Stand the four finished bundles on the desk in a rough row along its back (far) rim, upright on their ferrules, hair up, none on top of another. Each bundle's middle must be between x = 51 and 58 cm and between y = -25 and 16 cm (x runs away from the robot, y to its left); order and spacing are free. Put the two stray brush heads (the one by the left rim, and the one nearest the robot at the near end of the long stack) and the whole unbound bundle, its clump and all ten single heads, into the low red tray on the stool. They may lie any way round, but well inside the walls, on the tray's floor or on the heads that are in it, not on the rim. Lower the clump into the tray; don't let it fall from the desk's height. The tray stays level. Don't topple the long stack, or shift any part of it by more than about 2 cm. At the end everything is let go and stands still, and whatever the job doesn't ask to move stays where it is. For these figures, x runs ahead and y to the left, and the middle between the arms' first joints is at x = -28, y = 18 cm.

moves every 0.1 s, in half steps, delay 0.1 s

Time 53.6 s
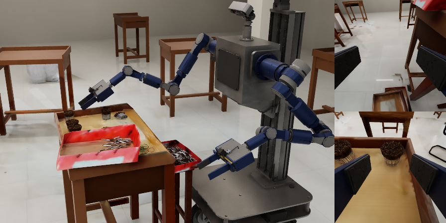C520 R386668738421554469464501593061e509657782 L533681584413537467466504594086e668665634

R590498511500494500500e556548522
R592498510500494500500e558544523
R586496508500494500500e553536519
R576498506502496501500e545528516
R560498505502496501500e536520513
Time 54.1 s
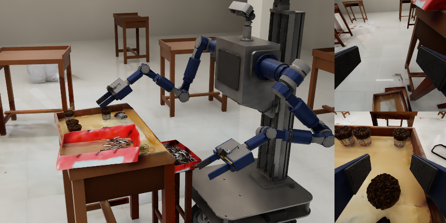C520 R409667741423553465459501591061e522668786 L533681584413537467466504594086e668665634

R535500502e521512508
R513502500e508504503
hold
hold
hold
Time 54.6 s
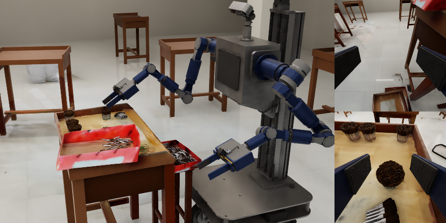C520 R416667741424553464458500591061e527671788 L533681584413537467466504594086e668665634

hold
R497508497
R495516496
R494520498
R494522498
R496524499
R498524499
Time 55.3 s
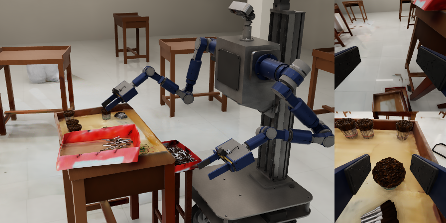C520 R414671741423553464458500591061e528671789 L533681584413537467466504594086e668665634

R498522499
R500520500
R500516500
R501514498
R501506498500500500460
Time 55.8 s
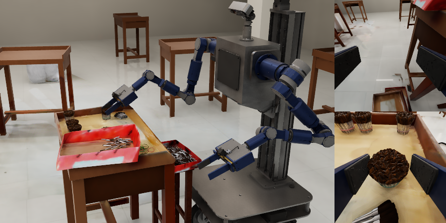C520 R414677741423554465458500591061e530672790 L533681584413537467466504594086e668665634

R500502500501500498460
R500500500500500500460
R500500500500500500460
R500500500500500500460
R494486498
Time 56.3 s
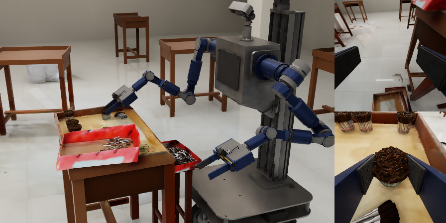C520 R414677741423554464458501591043e530672789 L533681584413537467466504594086e668665634

R491476495
R476468485
R459462477500498500490
R465468479
R476478485
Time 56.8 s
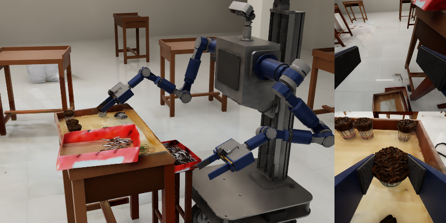C520 R409672738424555464458501591043e524669786 L533681584413537467466504594086e668665634

R488490491
R497496497
hold
hold
R494500498e496498501
R481502495e489492496
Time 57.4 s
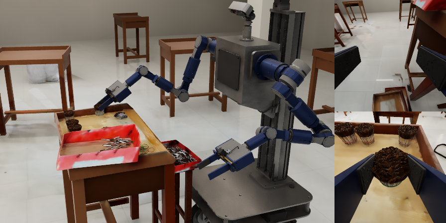C520 R406670736424555464457501590043e520666784 L533681584413537467466504594086e668665634

R463504491e479484488
R450506484498502499490e472478483
R440506478e464470481
R435508474e461464477
R434508470497500501490e460460475
